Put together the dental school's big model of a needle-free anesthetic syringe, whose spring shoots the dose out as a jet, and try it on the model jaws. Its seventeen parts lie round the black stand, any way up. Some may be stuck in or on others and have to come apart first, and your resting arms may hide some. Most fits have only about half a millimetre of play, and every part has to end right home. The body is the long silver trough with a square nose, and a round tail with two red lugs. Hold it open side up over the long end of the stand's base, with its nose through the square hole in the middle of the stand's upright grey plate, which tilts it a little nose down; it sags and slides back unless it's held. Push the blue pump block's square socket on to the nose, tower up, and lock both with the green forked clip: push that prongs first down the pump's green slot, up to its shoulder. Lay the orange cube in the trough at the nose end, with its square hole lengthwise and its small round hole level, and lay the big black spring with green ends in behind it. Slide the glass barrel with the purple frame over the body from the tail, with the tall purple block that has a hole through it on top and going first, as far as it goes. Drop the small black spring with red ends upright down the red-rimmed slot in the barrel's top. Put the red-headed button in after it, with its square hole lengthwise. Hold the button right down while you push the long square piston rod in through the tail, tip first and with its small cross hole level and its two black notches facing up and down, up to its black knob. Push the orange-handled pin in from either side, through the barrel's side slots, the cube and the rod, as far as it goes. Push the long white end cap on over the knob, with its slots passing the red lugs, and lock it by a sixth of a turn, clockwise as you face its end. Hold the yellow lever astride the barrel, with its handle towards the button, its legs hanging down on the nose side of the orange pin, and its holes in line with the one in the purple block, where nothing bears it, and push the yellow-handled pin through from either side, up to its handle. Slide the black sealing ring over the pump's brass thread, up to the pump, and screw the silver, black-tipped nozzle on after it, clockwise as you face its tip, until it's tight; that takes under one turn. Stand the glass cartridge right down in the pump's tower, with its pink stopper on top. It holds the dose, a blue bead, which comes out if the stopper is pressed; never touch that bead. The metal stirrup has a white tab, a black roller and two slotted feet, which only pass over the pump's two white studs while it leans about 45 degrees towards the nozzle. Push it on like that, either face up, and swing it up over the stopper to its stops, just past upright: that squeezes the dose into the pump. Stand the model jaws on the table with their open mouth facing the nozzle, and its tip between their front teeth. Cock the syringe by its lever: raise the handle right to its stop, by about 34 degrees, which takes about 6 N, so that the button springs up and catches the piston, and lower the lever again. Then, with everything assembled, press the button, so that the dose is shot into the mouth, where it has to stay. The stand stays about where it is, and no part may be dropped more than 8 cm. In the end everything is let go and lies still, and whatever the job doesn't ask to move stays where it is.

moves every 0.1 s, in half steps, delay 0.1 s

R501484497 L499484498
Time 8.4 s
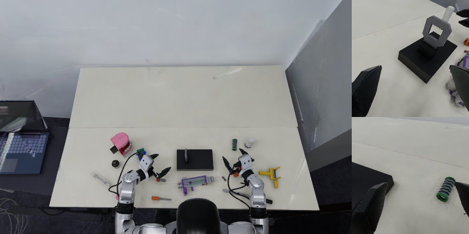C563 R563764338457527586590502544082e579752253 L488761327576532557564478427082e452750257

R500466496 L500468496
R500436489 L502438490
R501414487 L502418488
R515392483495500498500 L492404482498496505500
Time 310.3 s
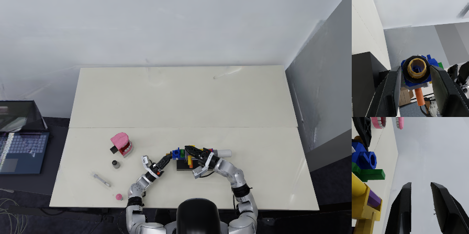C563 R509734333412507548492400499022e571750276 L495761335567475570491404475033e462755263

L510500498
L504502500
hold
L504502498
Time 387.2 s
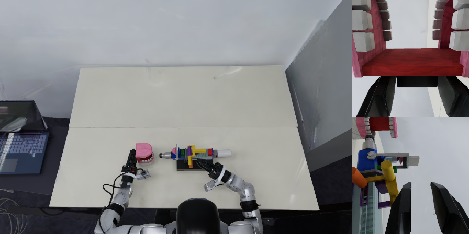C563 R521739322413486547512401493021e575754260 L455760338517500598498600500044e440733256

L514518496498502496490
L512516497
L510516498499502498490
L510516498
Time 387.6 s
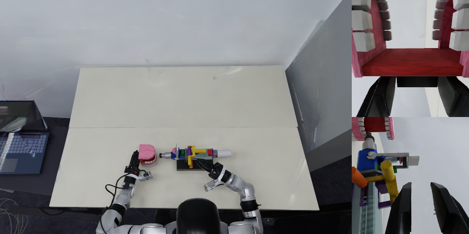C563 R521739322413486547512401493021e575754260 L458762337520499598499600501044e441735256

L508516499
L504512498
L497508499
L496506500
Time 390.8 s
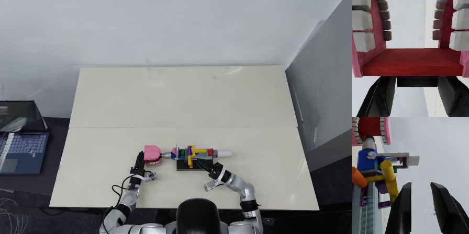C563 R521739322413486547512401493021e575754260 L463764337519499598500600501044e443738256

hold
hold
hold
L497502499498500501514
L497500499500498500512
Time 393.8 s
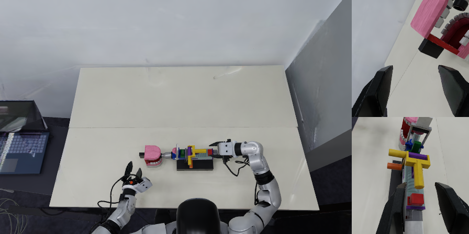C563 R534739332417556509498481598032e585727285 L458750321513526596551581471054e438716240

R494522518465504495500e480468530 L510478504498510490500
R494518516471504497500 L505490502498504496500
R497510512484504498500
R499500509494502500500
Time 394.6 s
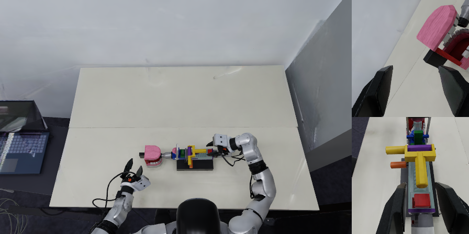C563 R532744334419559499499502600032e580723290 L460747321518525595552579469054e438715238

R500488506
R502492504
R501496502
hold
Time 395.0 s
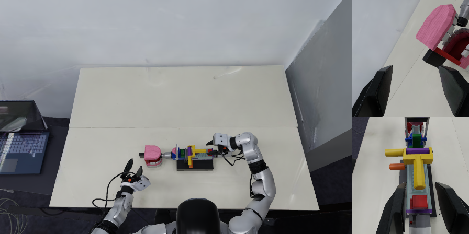C563 R532743335419558499500500600032e580723291 L460747321519525595552579469054e438715238

hold
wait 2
R496508500499500498492
R489516500499500498492
R484522503499500498495
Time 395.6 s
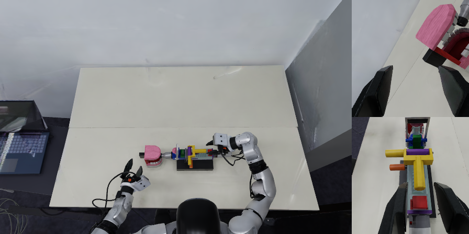C563 R532743335419558499499500600026e580723291 L460747321519525595552579469054e438715238

R480526500
R483528501
R485526500
R485522500e500498500
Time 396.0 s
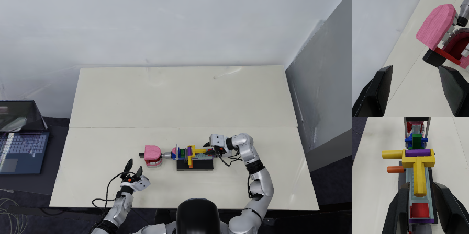C563 R528746335419558499499500600025e579724291 L460747321519525595552579469054e438715238

R491516499e504492500
R490512498
R488510498
R487512499
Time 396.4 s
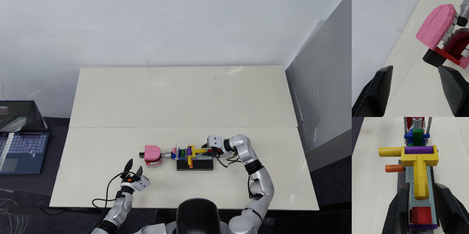C563 R528749335420560500500500600025e579724291 L460747321519525595552579469054e438715238

R485512500
R488508498
R495506498
R497506499
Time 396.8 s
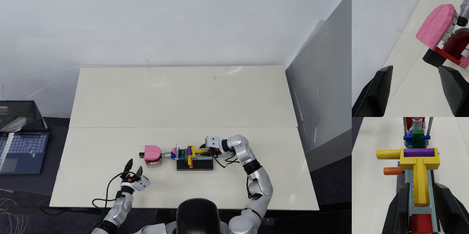C563 R526750335419559499499500600025e578725291 L460747321519525595553579469054e438715238

R497504499
R499504498
R499504498
R499504498
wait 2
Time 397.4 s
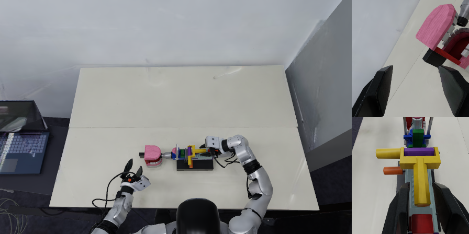C563 R526750335419559499499500600025e578725291 L460747321519525595553579469054e438715238

hold
R498500501501500502495
R498500501501500502495
R500500500501500502495
R500498500500500500495
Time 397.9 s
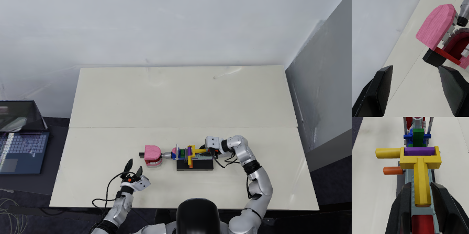C563 R526751335419559499499500600020e578725291 L460747321519525595553579469054e438715238

R500498500500500500495
R500498500500500500495
R500498500500500500495
R500498500500500500495
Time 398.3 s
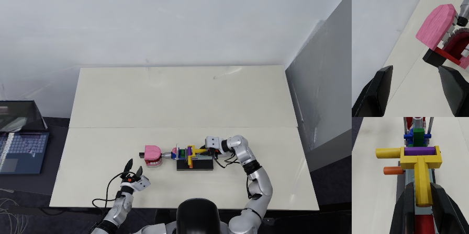C563 R526751335419559499499500600016e578725291 L460747321519525595553579469054e438715238

R500498500500500500495
R500498500502500499508
hold
hold
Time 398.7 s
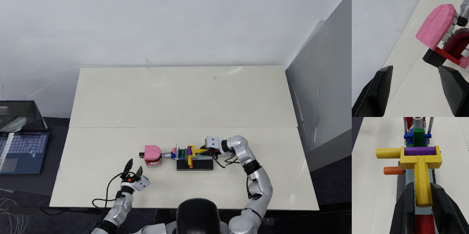C563 R526751335419559499499500600016e578725291 L460747321519525595553579469054e438715238

hold
hold
hold
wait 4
R501498502501500491490
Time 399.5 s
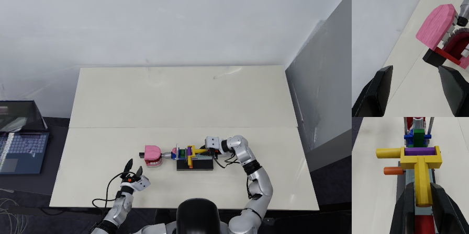C563 R526751335419559499499500600016e578725292 L460747321519525595553579469054e438715238

R501494502499500483490
R502492499500500474490
R502492499499500472490
R502492499501500471490
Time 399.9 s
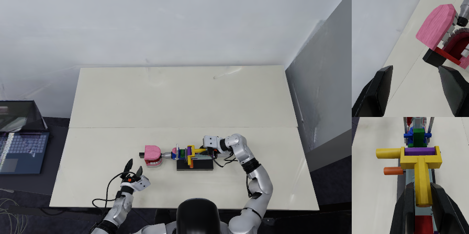C563 R525749335427568499499500600016e577722293 L460747321519525595553579469054e438715238

R503492501500502474490
R502492499502500473490
R502492499501500471490
R501492502501502471490
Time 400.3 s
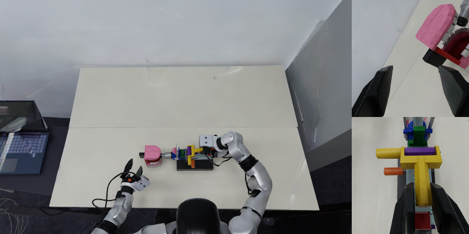C563 R525748335438578500499500600016e575716295 L460747321519525595553579469054e438715238

R501492502499502472490
R503492501499502472490e479458511
R503492501499502472490e476456510
R502494499500502474490
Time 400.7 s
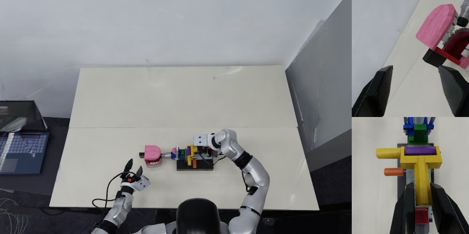C563 R525746335452588500498499600016e571711298 L460747321519525595553579469054e438715238

R503494501498504475490
R503494501499504477490
R503494501498502479490
R503496501499502483490
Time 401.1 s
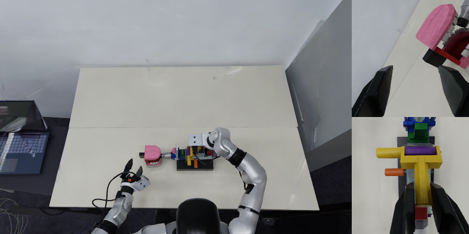C563 R524745334463593500499499600016e566706299 L460747321519525595553579469054e438715238

R503494501499502483490
R501494502499502483490e478468500
R502494504499502483490e476466499
R502496504500502485490
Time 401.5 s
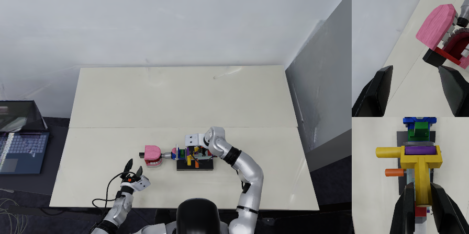C563 R524744334473596500498499600016e563702300 L460747321519525595553579469054e438715238

R502494504501502487490
R501494502501502491490
R501494502502502495490
R499494503
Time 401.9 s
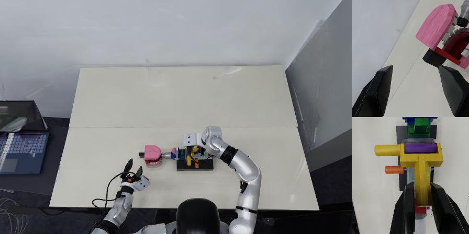C563 R524744334477597500499500600016e560700300 L460747321519525595553579469054e438715238

R499494503
R499494503
R499494503
R499494503
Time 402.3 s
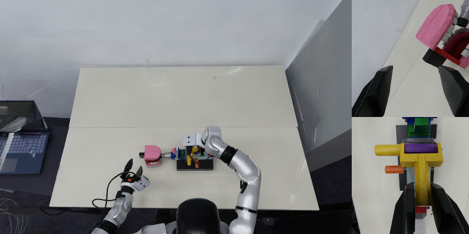C563 R524744334478598500499500600016e560700300 L460747321519525595553579469054e438715238

R499496503
R499496503
R501498502501500513490
R502500504500500526490
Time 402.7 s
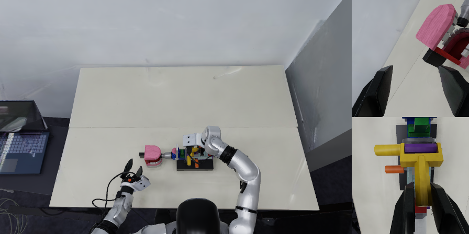C563 R524744334478597500499500600016e562701300 L460747321519525595553579469054e438715238

R502506499500498537490
R504510500501498539490
R499510498502496540490
R500510500502498540490
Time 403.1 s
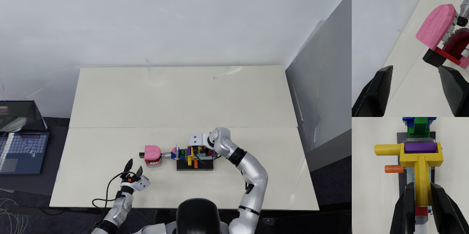C563 R526746335458591499499500600016e569705298 L460747321519525595553579469054e438715238

R496508500500498541490
R498510501500500541490
R497510499500498541490
R497510499500498541490
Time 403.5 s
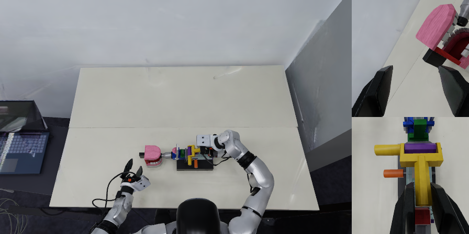C563 R526749335439579499499500600016e576712295 L460747321519525595553579469054e438715238

R495508498500498541490
R495508498501498543490
R497504499500500530490
R497498499501500517490
